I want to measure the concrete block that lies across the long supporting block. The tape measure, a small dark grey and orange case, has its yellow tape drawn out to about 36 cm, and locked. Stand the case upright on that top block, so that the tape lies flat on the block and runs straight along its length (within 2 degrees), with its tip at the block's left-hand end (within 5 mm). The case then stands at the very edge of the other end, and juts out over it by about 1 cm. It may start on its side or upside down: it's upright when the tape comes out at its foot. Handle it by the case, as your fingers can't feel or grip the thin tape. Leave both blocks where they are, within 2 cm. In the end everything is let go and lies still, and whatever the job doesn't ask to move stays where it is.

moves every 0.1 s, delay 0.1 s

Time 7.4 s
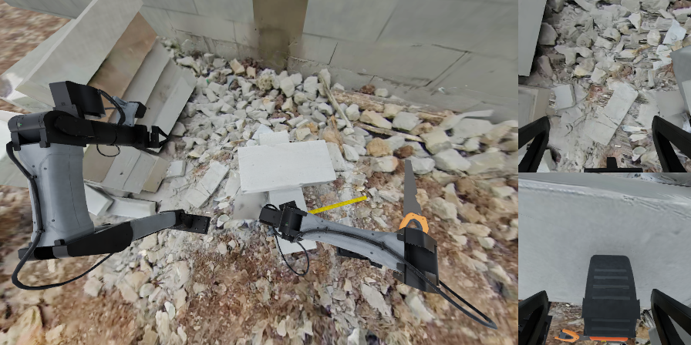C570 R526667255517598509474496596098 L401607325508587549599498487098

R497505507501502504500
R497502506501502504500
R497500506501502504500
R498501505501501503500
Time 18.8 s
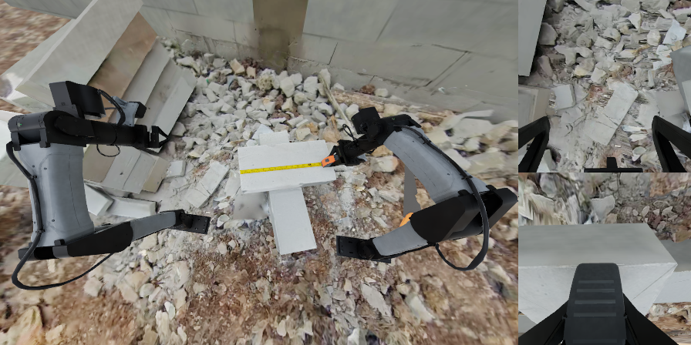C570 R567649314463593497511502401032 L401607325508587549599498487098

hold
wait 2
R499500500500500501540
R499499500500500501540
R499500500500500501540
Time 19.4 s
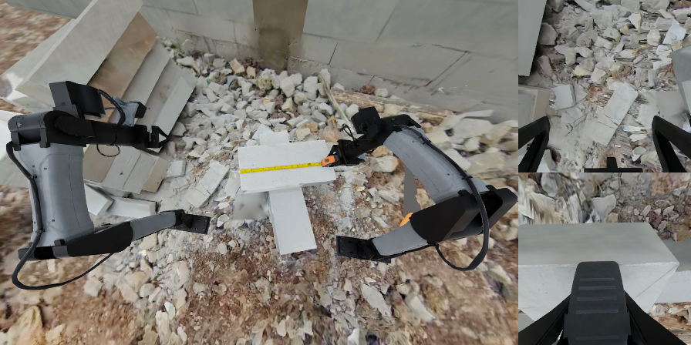C570 R566649314462593498512503401054 L401607325508587549599498487098

R500502499499500500529
R501504500498500499524
R501504499498500499511
R502504499
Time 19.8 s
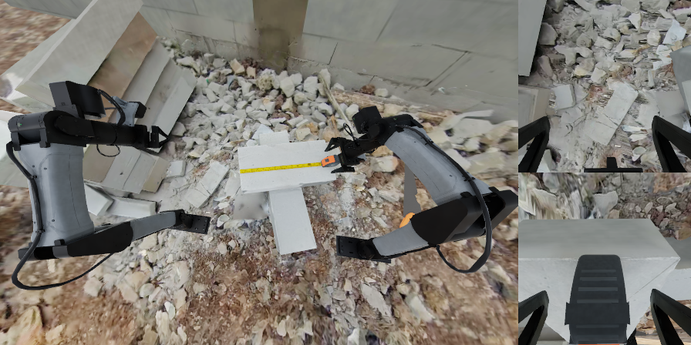C570 R566648314461592499512504401098 L401607325508587549599498487098

R501504500
R501504499
R504498499
R507491500
R512479501
R515470501
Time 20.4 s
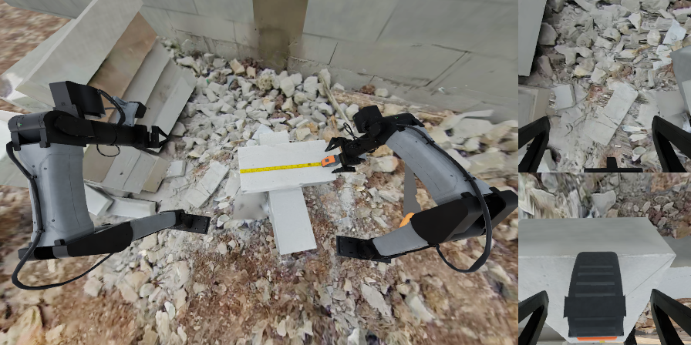C570 R566647314461592498512503401098 L401607325508587549599498487098

R518468499
R519471496
R517476493496498499500
R515480492496498499500
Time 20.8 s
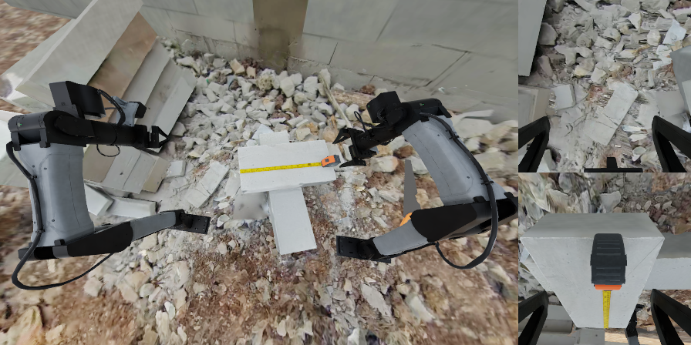C570 R570635316461592501510506401098 L401607325508587549599498487098

R510489493496498499500
R507497494496498499500
R505502496497499499500
R504503498
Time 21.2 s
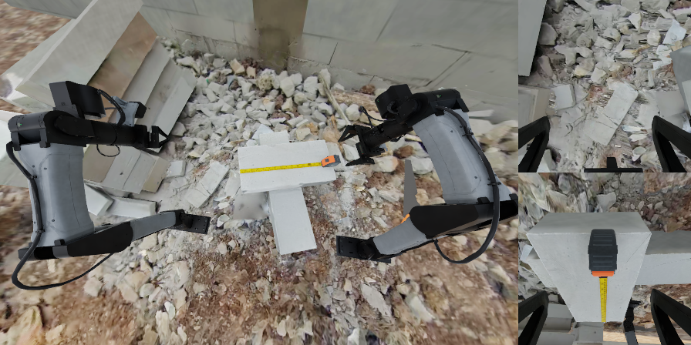C570 R572630314461592499511504401098 L401607325508587549599498487098

R504502500
R504502500
R504502501
R503502501
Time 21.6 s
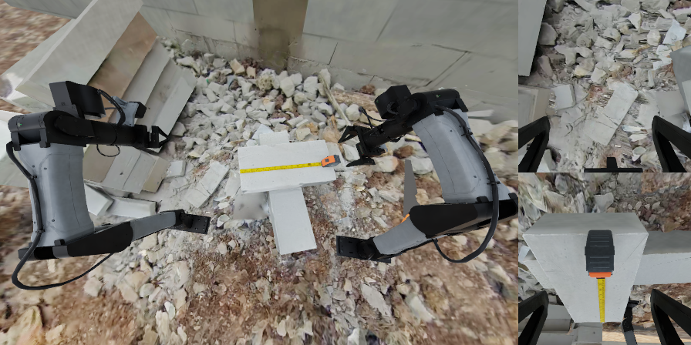C570 R573630314461592498512503401098 L401607325508587549599498487098

R502502501
hold
hold
hold
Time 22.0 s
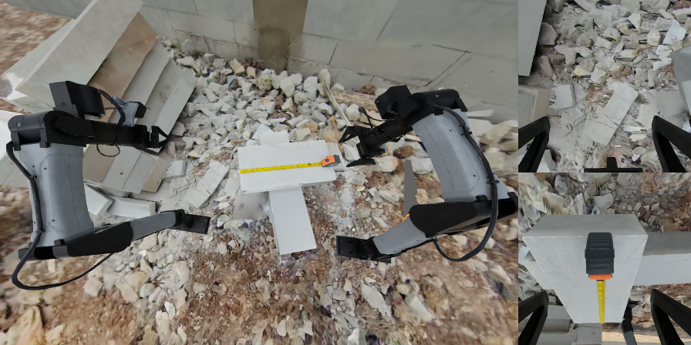C570 R573630314462592497512502401098 L401607325508587549599498487098

hold
hold
hold
hold
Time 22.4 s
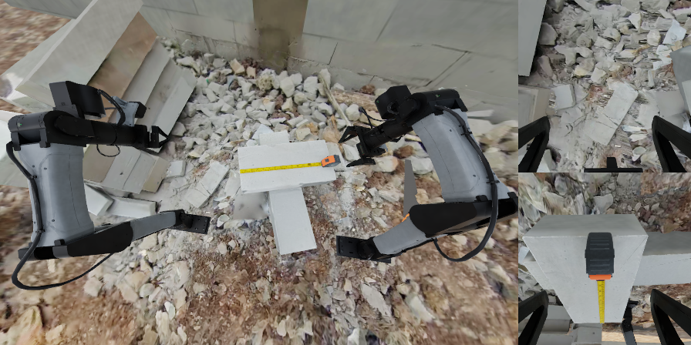C570 R573630314462592497512502401098 L401607325508587549599498487098

hold
hold
hold
hold
